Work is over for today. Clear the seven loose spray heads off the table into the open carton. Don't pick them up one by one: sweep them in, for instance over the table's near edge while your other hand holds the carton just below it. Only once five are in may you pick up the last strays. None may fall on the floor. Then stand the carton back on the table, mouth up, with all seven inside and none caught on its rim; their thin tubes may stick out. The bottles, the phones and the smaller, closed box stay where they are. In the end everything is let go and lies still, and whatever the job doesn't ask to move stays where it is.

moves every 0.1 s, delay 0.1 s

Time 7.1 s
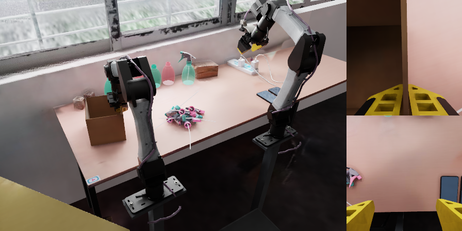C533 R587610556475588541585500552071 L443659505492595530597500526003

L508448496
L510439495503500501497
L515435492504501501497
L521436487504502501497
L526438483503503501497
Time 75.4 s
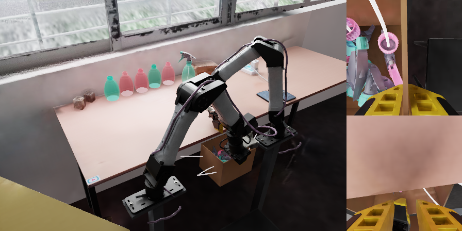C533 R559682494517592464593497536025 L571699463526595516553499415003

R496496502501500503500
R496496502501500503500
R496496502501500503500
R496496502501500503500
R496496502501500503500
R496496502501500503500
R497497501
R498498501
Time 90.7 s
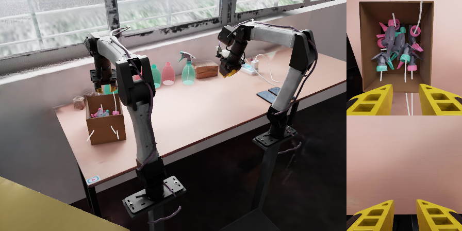C533 R564636544483594528585500553025 L433628493490594533596501528030

L507499497498502498500
L507499497498502498500
L507499497498502498500
L508499497498502498500
L508499497498502498500
L506499497498502498500
L505499498
L505498498
L506499499
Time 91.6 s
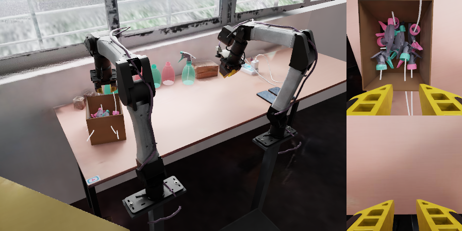C533 R564636544483594528585500553025 L433628492490594532596501527030

L506500499
L506500499
L505500498
L505500498
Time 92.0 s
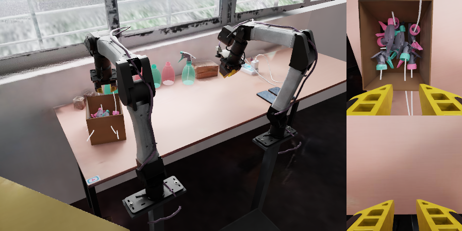C533 R564636544483594528585500553025 L433628492490594532596501527030

done
